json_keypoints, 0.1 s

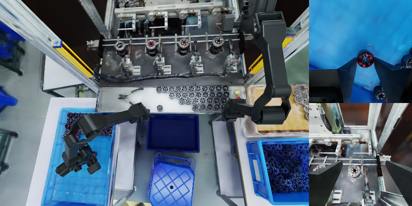R 349 -219 416, 77 2 -64, 2 -100 0, 86. L -220 528 58, 5 10 -99, 82 57 10, 30. Camera -187 64 1022, 28 11 -95, 3 -99 -11
{"right": {"points": [257.4, -221.1, 493.6, 348.4, -166.2, 416.6, 350.2, -272.0, 416.1]}, "left": {"points": [-226.2, 516.6, 177.0, -199.3, 542.5, 60.3, -240.0, 514.2, 55.3]}}

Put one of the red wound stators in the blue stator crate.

{"right": {"points": [257.4, -221.1, 493.7, 348.4, -166.2, 416.7, 350.2, -272.1, 416.3]}, "left": {"points": [-227.0, 516.7, 173.3, -212.3, 534.1, 55.0, -228.6, 522.8, 53.0]}}
